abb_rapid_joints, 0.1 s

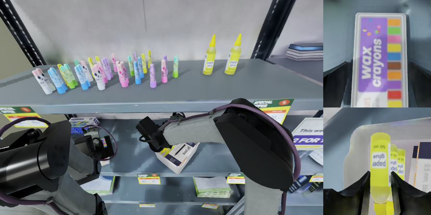R joints 53 106 66 -23 59 77, 345 10 86, 82 -34 -46, -49 -83 -27, 29. L joints 26 88 11 51 3 1, 299 368 19, 83 35 -43, 40 -92 1, 85. Camera -84 10 557, 82 7 -57, 6 -100 -3
T_ROB_R: MoveAbsJ [52.6,106.2,66.4,-23.0,58.7,76.8], vmax, fine, tool0;
T_ROB_R: g_MoveTo 28.7;
T_ROB_L: MoveAbsJ [26.3,87.9,11.3,50.8,2.7,0.7], vmax, fine, tool0;
T_ROB_L: g_MoveTo 85.5;

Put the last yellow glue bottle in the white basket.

T_ROB_R: MoveAbsJ [52.1,106.2,64.7,-18.4,56.0,76.7], vmax, fine, tool0;
T_ROB_R: g_MoveTo 17.7;
T_ROB_L: MoveAbsJ [26.3,88.7,12.0,51.3,3.4,1.2], vmax, fine, tool0;
T_ROB_L: g_MoveTo 87.0;
